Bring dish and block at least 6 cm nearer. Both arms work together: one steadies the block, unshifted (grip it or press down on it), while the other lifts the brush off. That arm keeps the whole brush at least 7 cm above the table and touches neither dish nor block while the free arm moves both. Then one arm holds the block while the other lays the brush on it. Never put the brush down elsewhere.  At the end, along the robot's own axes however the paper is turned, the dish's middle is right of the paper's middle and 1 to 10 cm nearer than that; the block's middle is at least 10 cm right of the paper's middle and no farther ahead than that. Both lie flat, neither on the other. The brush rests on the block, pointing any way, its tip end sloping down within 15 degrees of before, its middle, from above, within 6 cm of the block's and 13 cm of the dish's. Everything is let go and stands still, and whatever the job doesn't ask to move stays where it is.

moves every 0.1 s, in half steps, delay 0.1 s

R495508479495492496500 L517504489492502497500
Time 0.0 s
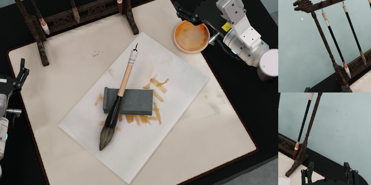C568 R528661380437504577572465560072e619647265 L425667338498503600594534501072e435646194

R489518458488486492500 L534510476484504497500
R485524444484482490500 L550512464480506495500
R484524437482478490500 L558514461477508494500
R487520451488482492500 L547510468480506495500
R488518454488484492500 L545506467482506496500
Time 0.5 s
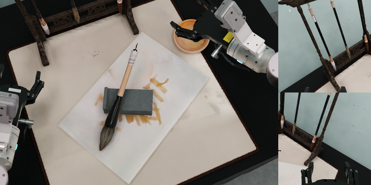C568 R525665369427517566560469574072e625644263 L435670332503519598595530492072e433644188

R485524444484482490500 L554512461477506494500
R487518451488484492500 L547510468480506495500
R487520451488484492500 L549506468482506496500
R485522444484480490500 L555512462479506495500
R487520451486482491500 L550510464481506493500
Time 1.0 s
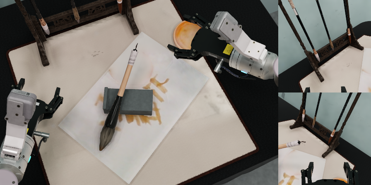C568 R521671356420531551545475585072e630640263 L447673323508537593596523482072e432642183

R488518454488484492500 L550510464480506495500
R486518449486482491500 L555512462479508495500
R487516451488484492500 L554510466481506493500
R487514453488484492500 L553510463480506495500
R486518449486482491500 L560512461480506495500
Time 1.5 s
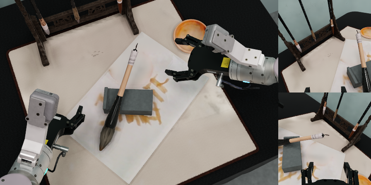C568 R518677343416543534530483594072e632637265 L460677314515553583596514474072e432641182

R487516453488482492500 L557510465481506493500
R488514456488484492500 L554510466483506494500
R488514460488486492500 L546508471487504495500
R489510464491488495500 L540506476489504496500
R491508471493490496500 L532506479489504496500
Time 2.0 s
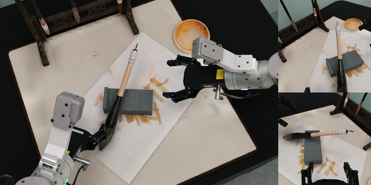C568 R516681331416552516515493599072e632636267 L473680305521565573595505468072e434643183

R494506481495492496500 L524504487492502497500
R494504485496494499500 L518502491
R495506484495494496500 L516502491496502499500e489494507
R495508484495494496500 L514504490494502498500e486492510
R494504487496496499500 L508502494
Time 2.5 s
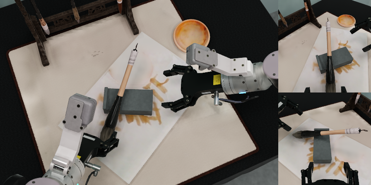C568 R514683325417555508508497600072e631635269 L478681301524569569594501467072e435644184

R496506488496496499500 L511502493496502501500
R496506488497494497500 L513504492
R498504489497496497500 L513500494498500499500
R498502495 L508502494e490494505
R497500497 L505500498e485490506
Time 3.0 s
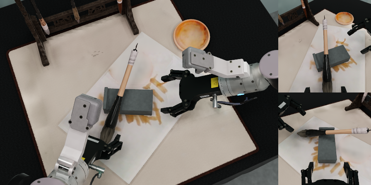C568 R514685322418557504505500600072e630635270 L481682299524571566594500466072e435644185

hold
hold
hold
hold
R484514499 L504512512501502498484
R466528499 L509524524501502498484
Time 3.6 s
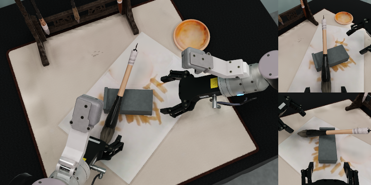C568 R513685322418557503504500600072e629636270 L481682300525571566594500466070e433643186

R460534501 L507530528500500500490
R461530503 L512526525
R467526503499498502500 L511524523e497500522
R475520504 L509520518501500498500e493496519
R488512504 L501512511
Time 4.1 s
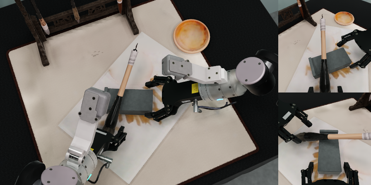C568 R504693322418557502503501600072e622641272 L484688306526570567594499465057e434645191

R489510502 L500512506
R487512502 L503510510
R487510502 L503510510
R489510502 L504508508
R490510503 L504508508
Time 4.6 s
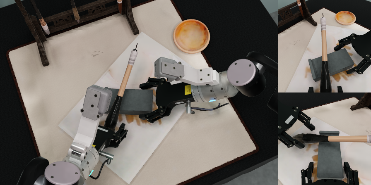C568 R501695322418557502503501600072e619643272 L484691308525570567594499465057e434645193

R489510502 L506508508e494496511
R490508503 L504508508e492494510
R495504502 L497506503
R499502504 L497504501
R501500504
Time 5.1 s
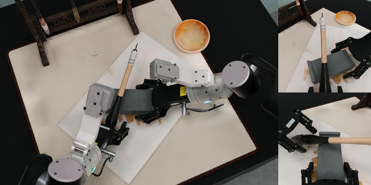C568 R499697322418557502503501600072e616644273 L485692310526570567594499465057e433644195

hold
hold
R501500504502500501460 L500502500500500500460
R501502504503500499460 L500500500500500500460
R501502503501502498460 L500500500500500500460
R501502503500502500460 L500500500500500500472
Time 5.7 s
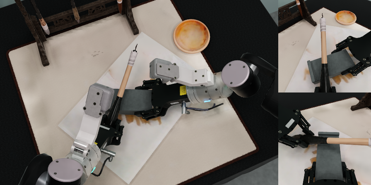C568 R498697322418557502503500600057e616644273 L485692310525570567594499465029e433644195

R502502501500500500460 L500500500500500500472
R502502501500500500460 L500500500500500500472
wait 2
L500482500
L500466500
L499440504
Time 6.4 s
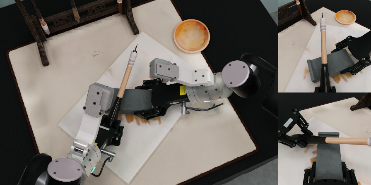C568 R498697323418557503503500600057e616644273 L485691309525570566594499465029e433644195

L499424504
L501416504
L502416505e486488523
L501430504e481484523
L496446505
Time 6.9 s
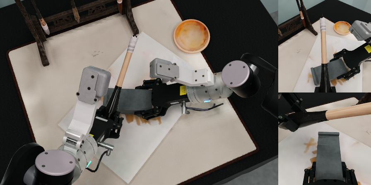C568 R498697323418557503503500600057e616644273 L485673309526570566594498466029e432644199

L499472504
L501486504e494494504
Le491494501
hold
hold
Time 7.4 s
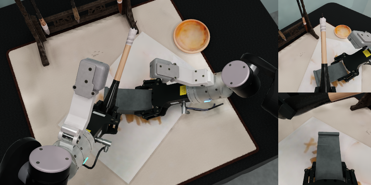C568 R498697323418557503503500600057e617644273 L485668310525570567594499465029e431642201

hold
R504478499
R507458498500502500490
R531462490499510502490
R553474482501516503490
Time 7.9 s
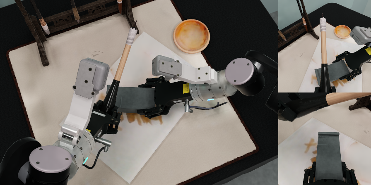C568 R501693323418557504506501600057e620643272 L485668310525570567594499465029e431642201

R558492478500514500490
R555490475499514502490
R561490477501518503490
R561494477499516502490
R560494474499516502490
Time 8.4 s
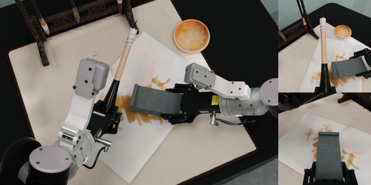C568 R517692319420557518522500598057e634637261 L485668310525570567594499465029e431642201

R563492477502518501490
R560494474500516500490
R560496474499516502490
R562494473499516502490
R560496474497516501490
